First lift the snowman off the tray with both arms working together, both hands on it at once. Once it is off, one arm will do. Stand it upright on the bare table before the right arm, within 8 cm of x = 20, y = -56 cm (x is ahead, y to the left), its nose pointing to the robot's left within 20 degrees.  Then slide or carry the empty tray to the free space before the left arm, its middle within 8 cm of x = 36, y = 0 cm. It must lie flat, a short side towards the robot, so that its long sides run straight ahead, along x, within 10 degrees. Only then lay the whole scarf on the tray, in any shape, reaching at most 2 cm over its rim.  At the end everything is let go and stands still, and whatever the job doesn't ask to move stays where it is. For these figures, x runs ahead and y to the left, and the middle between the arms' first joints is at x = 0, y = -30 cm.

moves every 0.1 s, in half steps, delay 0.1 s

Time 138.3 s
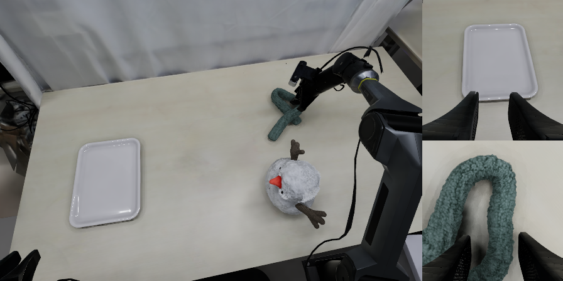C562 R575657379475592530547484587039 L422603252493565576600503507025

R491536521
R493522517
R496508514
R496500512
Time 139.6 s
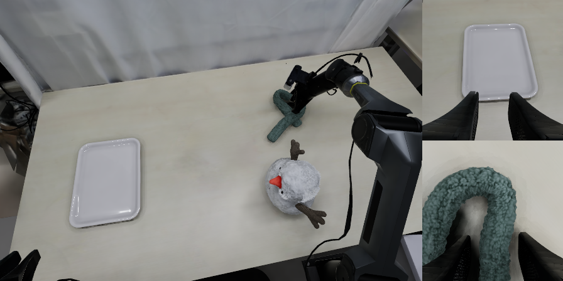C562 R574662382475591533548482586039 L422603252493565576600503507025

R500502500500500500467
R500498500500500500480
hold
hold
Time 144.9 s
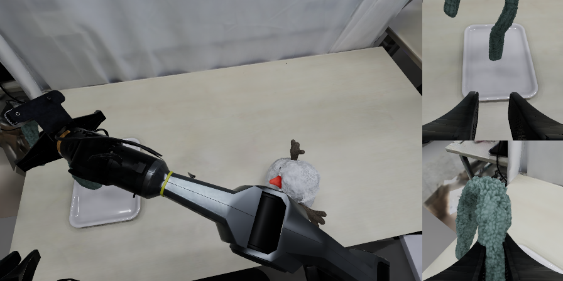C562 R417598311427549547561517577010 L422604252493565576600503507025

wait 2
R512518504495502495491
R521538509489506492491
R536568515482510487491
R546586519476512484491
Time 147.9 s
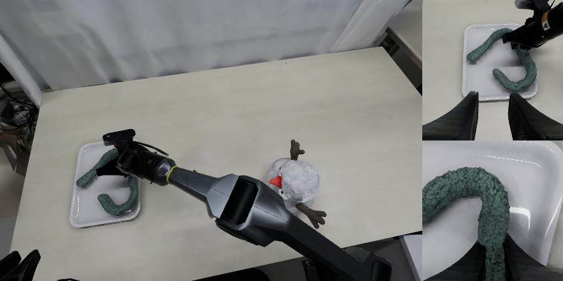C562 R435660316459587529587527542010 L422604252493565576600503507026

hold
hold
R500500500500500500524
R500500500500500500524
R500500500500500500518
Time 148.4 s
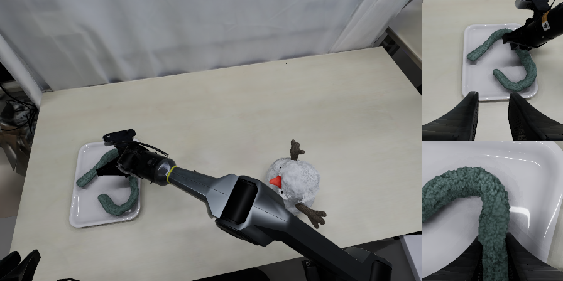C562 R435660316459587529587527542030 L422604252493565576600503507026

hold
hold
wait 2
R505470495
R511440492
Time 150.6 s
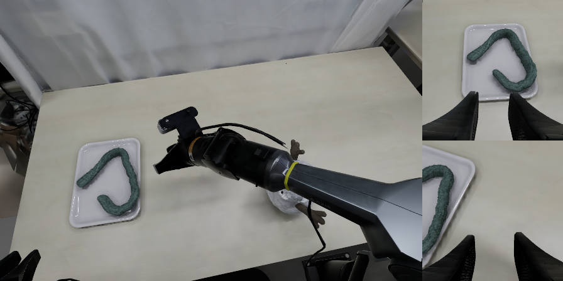C562 R480623311454580540580516558032 L422604252493565576600503507026

hold
hold
hold
hold
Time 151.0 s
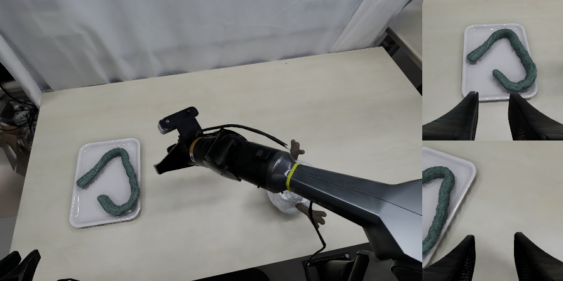C562 R480622311454579541579516559032 L422604252493565576600503507026

hold
hold
hold
hold
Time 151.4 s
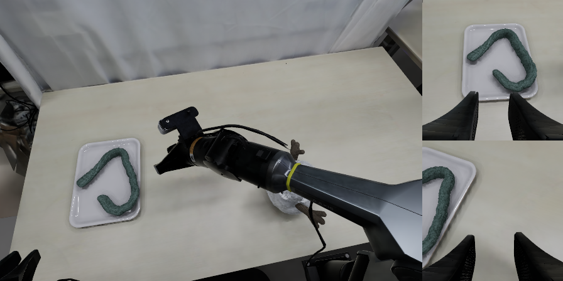C562 R480622312454579541579516559032 L422604252493565576600503507026

hold
hold
hold
hold
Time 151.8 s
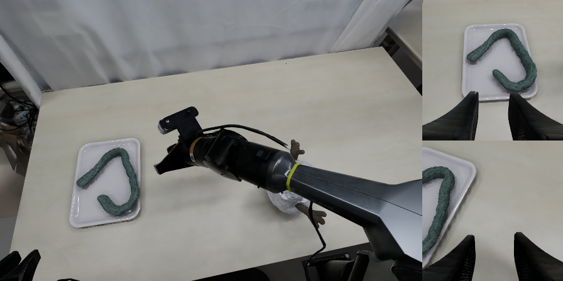C562 R480622312454579541579516559032 L422604252493565576600503507026

hold
hold
hold
hold
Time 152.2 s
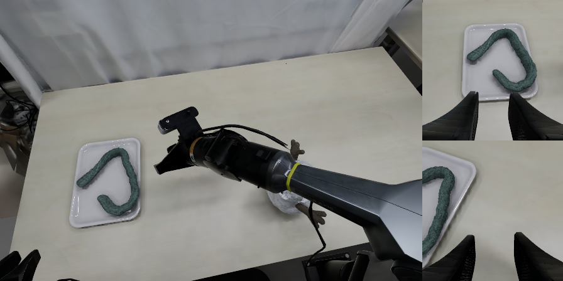C562 R480622312454579541579516559032 L422604252493565576600503507026

done
